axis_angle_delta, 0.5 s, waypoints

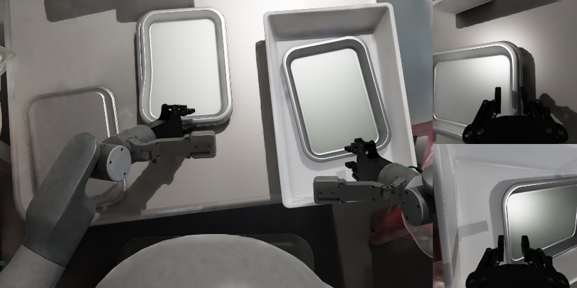R 322 -264 67, 43 27 -86, 88 8 47, 25. L 403 48 54, 44 -52 -73, -87 -6 -48, 26. Camera 118 -2 1200, 20 0 -98, -2 -100 0

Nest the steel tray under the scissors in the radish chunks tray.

right position: 0.0 0.0 0.0; rotation: 0.08 0.97 0.23 0.1; gripper: 2.6
left position: -1.5 0.2 2.6; rotation: 0.44 0.87 0.23 0.5; gripper: 2.6
